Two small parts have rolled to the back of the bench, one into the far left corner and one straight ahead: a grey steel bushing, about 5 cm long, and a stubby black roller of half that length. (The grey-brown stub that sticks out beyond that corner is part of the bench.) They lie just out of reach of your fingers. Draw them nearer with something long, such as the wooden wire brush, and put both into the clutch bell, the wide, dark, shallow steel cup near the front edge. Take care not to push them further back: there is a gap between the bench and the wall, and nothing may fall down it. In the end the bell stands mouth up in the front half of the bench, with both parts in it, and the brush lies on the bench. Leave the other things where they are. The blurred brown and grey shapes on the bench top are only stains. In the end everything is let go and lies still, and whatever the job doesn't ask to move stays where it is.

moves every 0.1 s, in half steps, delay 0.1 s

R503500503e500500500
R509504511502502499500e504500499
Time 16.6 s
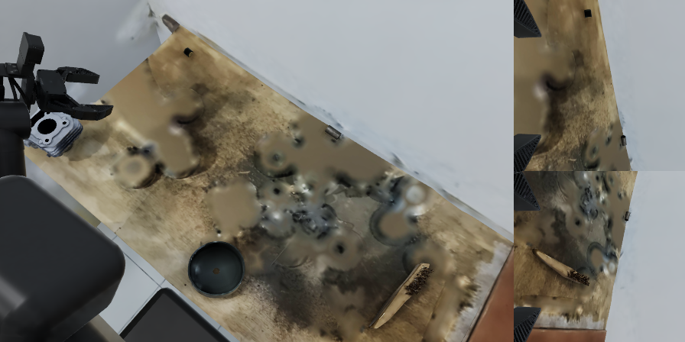C563 R564682240524556580596500471103e467664174 L412685396573557538548497412103e377678295

R516508523503504497500e507500499
R519514533506504498500e510502500
R525518544506506498500e514502499
R529522551506508498500e519502498
R527526558507508497500e520502499
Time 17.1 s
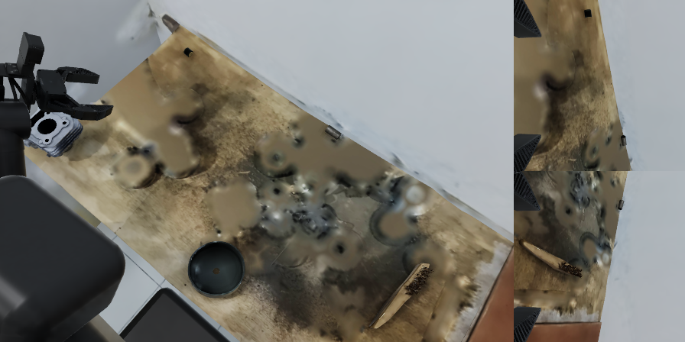C563 R570684247530552580594499465103e470664174 L412685396573557538548497412103e377678295

R526532561507510499500e520502499
R525538562506512501500e524502498
R522542562506514501500e524502498
R515548560504514502500e523502500
R508554555501514504500e523502500
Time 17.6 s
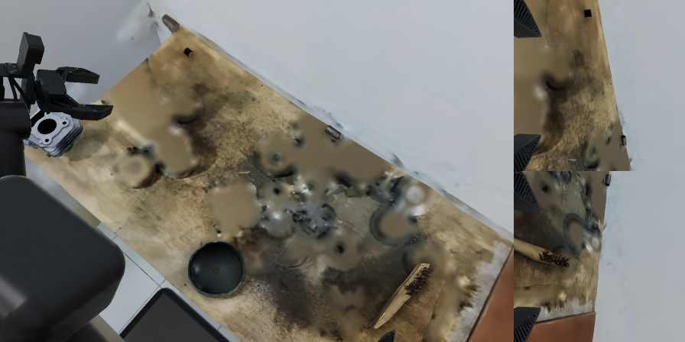C563 R578693262542547578588499453103e475664173 L412685396573557538548497412103e377678295

R502556550499516506500e523500500
R497560541498516507500e522500498
R492564535495516507500e522498498
R489564527494514505500e520498499
R484560521494512505500e517498499
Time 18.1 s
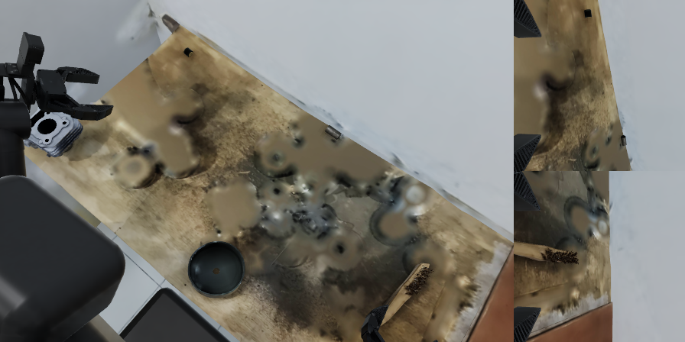C563 R580708271553550569579501438103e480664173 L412685396573557538548497412103e377678295

R483556511492512506500e514498499
R482550507492510506500e513500500
R484542505494508505500e510500500
R487532503495506504500e507498499
R491518502e504498499
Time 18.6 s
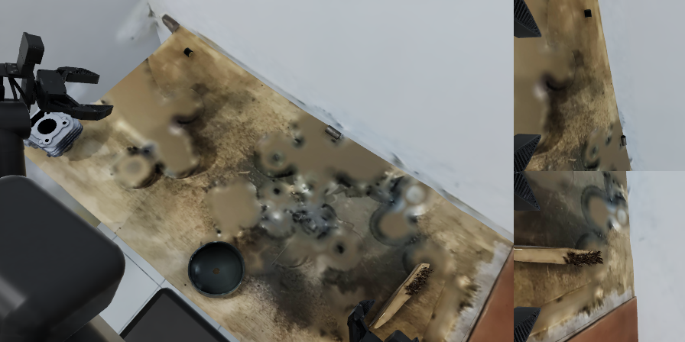C563 R577720273558556559572501430103e483664173 L412685396573557538548497412103e377678295

R496506501e502500499
hold
hold
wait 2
R500514500500502500460
R500526500500502500460
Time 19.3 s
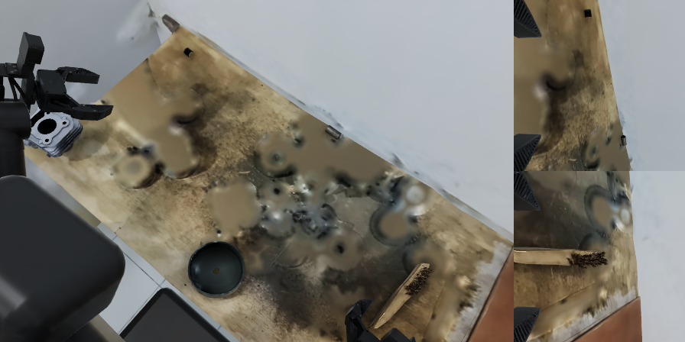C563 R576722273558557559571500430101e484664173 L412685396573557538548497412103e377678295

R497532500498500501460
R498530501498498501469
R498530501500500500484
R498530501500500500492
R497532503
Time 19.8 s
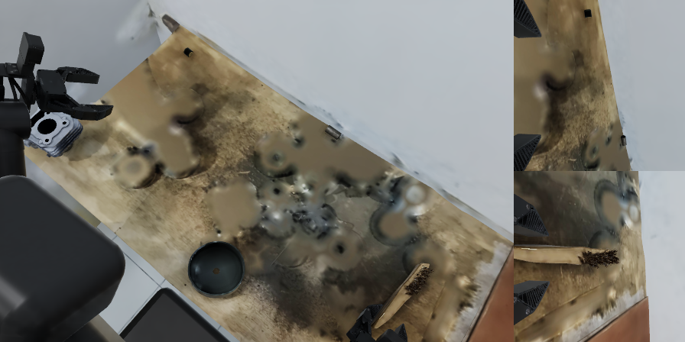C563 R576729273558557558571500429053e484665174 L412685396573557538548497412103e377678295

R500530503
R498518501
R498506501501500502460
R500500503500500500460e507496497
R498500501500500500460e507496497
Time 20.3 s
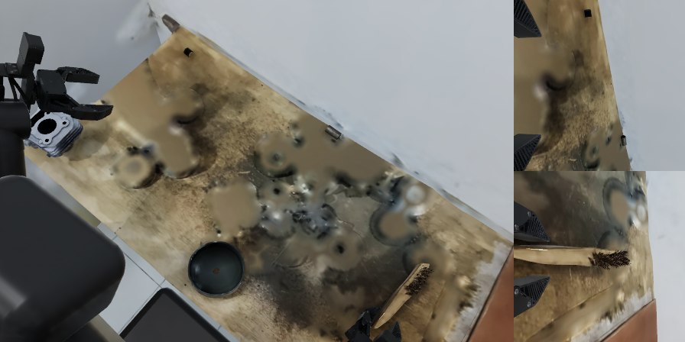C563 R576734273558557558571500430032e484666176 L412685396573557538548497412103e377678295

R498500501500500500477
R500500500500500500481
R500500500500500500481
R500500500500500500481
R499460506
R498420510
R496404542506506511490
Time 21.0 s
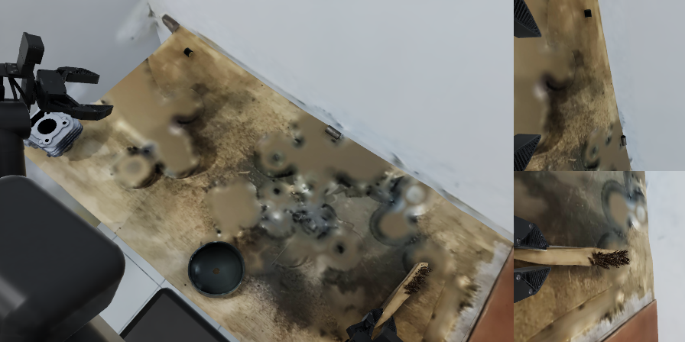C563 R575727274557558558571501429020e485667178 L412685396573557538548497412103e377678295

R490414570509512526490
R489408591513514528490
R496400593514514527490
R493404593514514530490e539544633
R499400594514516527490e540532651
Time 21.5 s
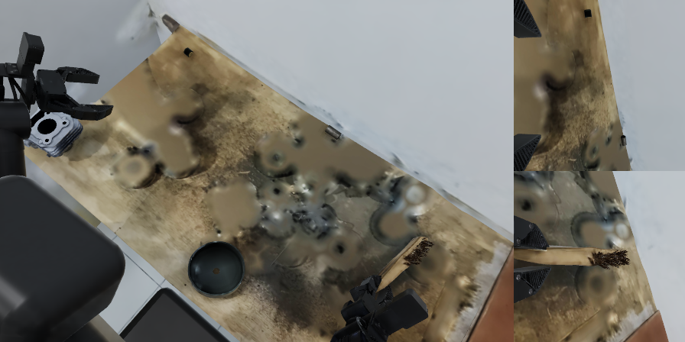C563 R569711290546570556560522423019e489674192 L412685396573557538548497412103e377678295

R507436556510510512490
R510470525507502502490
R507496499
R503498500
hold
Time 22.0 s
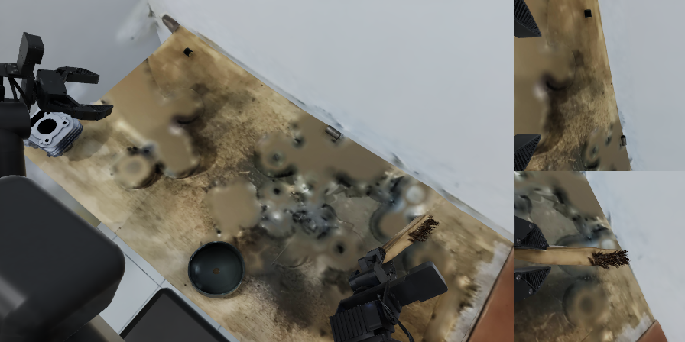C563 R569701300542571557553531421019e494677210 L412685396573557538548497412103e377678295

hold
R499494511504500502490e503500503
R490484544512498506490e509500514
R477470586521494514490e520498528
R461456624530490522490e530496540
R454442646535492528490e536492551
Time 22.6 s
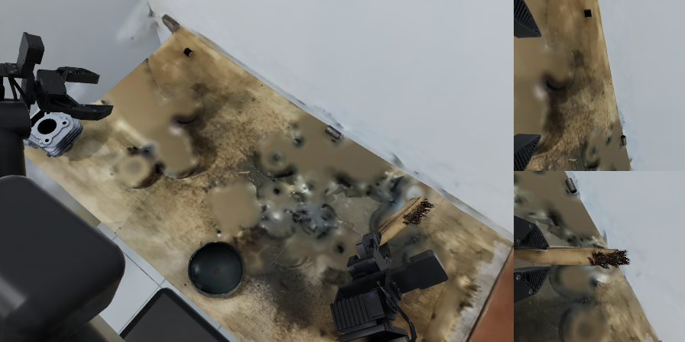C563 R566697312536566566552545427019e496677213 L412685396573557538548497412103e377678295

R444432659536492535490e541488560
R438430661537490542490e547482567
R438432656532492549490e551476569
R441444646522494552490e552470571
R445460632511496555490e552464574
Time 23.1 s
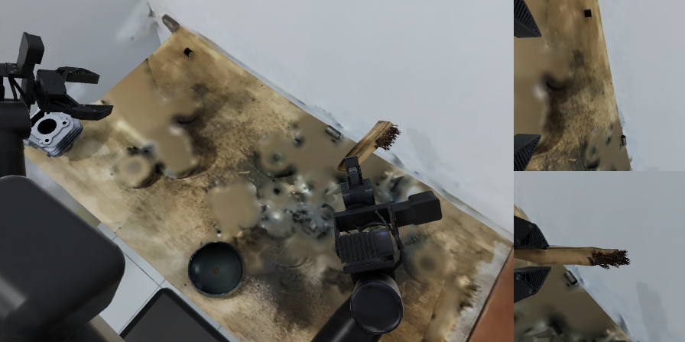C563 R551680351508550586529582450019e507673228 L412685396573557538548497412103e377678295

R454480617501500556490e550458571
R465502600492504553490e546454566
R475520580483506549490e542452561
R485534561478508543490e538452554
R498542545475512536490e533454548
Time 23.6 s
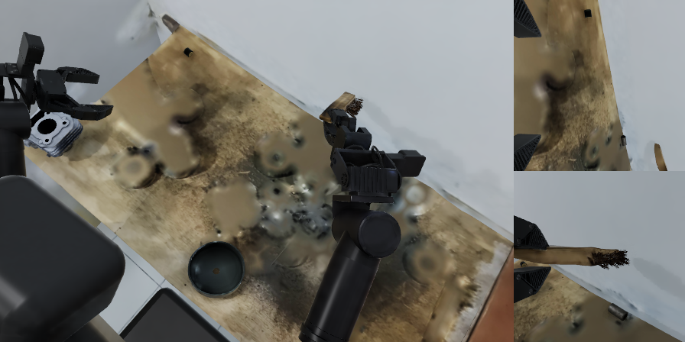C563 R541680378485552584478581446019e518662245 L412685396573557538548497412103e377678295

R506544529474512529490e527458540
R510538515479510522490e522464531
R513530507484510515490e516472520
R510518502488506507490e510482512
R503506500e503492507
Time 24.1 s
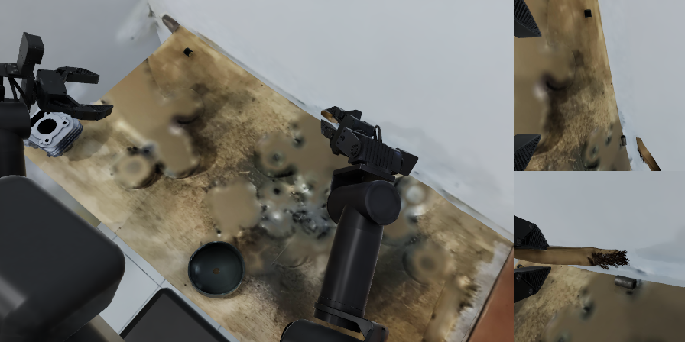C563 R542689382481562576459565437019e523654253 L412685396573557538548497412103e377678295

hold
hold
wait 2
R503508507
R509516514
R511520514501500502490
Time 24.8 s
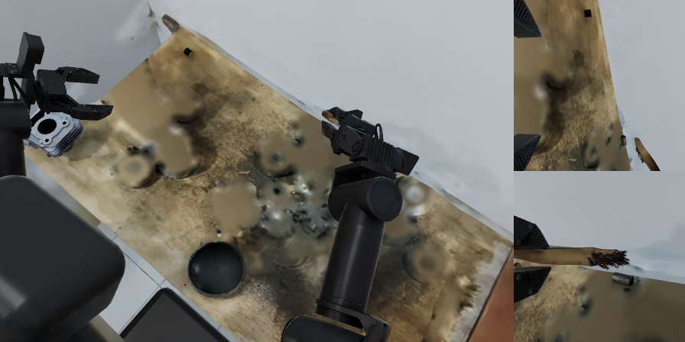C563 R543690383481563575458564436019e524653254 L412685396573557538548497412103e377678295

R511522514
R511524514e514472517
R509518514e514470517
R511522504
R507526499
